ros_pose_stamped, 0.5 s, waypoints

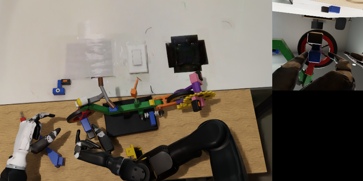R 409 135 117, 97 23 -12, -24 97 -10, 37, tips 15 84 170, 14 137 190, 6 91 124, -8 97 116, -31 110 118. L 434 225 130, 36 -89 -26, 91 28 31, 35, tips -12 93 164, -12 151 170, -3 110 116, 11 112 111, 35 114 109. Camera 139 15 1118, 35 -4 -94, -12 -99 0
right_pose: {position: {x: 0.4090, y: 0.1349, z: 0.1170}, orientation: {x: -0.123, y: 0.737, z: 0.045, w: 0.663}}
right_gripper: {position: 0.0372}
right_thumb: {thumb_x: 0.0153, thumb_y: 0.0842, thumb_z: 0.1704}
right_index: {index_x: 0.0140, index_y: 0.1366, index_z: 0.1896}
right_middle: {middle_x: 0.0062, middle_y: 0.0914, middle_z: 0.1239}
right_ring: {ring_x: -0.0085, ring_y: 0.0969, ring_z: 0.1163}
right_little: {little_x: -0.0305, little_y: 0.1103, little_z: 0.1183}
left_pose: {position: {x: 0.4344, y: 0.2251, z: 0.1298}, orientation: {x: 0.546, y: 0.578, z: -0.252, w: 0.552}}
left_gripper: {position: 0.0352}
left_thumb: {thumb_x: -0.0123, thumb_y: 0.0934, thumb_z: 0.1636}
left_index: {index_x: -0.0123, index_y: 0.1506, index_z: 0.1702}
left_middle: {middle_x: -0.0033, middle_y: 0.1104, middle_z: 0.1157}
left_ring: {ring_x: 0.0109, ring_y: 0.1121, ring_z: 0.1111}
left_little: {little_x: 0.0345, little_y: 0.1136, little_z: 0.1093}

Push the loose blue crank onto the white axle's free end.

right_pose: {position: {x: 0.3710, y: 0.1264, z: 0.1250}, orientation: {x: -0.124, y: 0.739, z: 0.045, w: 0.660}}
right_gripper: {position: 0.0445}
right_thumb: {thumb_x: 0.0152, thumb_y: 0.0848, thumb_z: 0.1702}
right_index: {index_x: 0.0139, index_y: 0.1357, index_z: 0.1896}
left_pose: {position: {x: 0.4399, y: 0.2174, z: 0.1320}, orientation: {x: 0.664, y: 0.539, z: -0.104, w: 0.508}}
left_gripper: {position: 0.0523}
left_thumb: {thumb_x: -0.0125, thumb_y: 0.0915, thumb_z: 0.1639}
left_index: {index_x: -0.0125, index_y: 0.1538, index_z: 0.1705}
